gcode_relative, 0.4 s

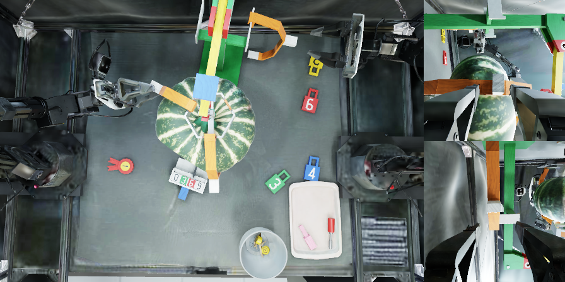R 313 -259 170, 16 96 -25, -99 17 0, 44. L 179 141 195, 18 -97 16, -4 15 99, 38. Camera 0 -2 853, 9 0 -100, 1 -100 0

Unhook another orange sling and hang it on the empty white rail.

T1 G91 G1 X0.0 Y0.0 Z0.0 A0.0 B0.0 C0.0 S44.9
T2 G91 G1 X0.0 Y-1.3 Z0.5 A0.4 B0.0 C-0.3 S2.2
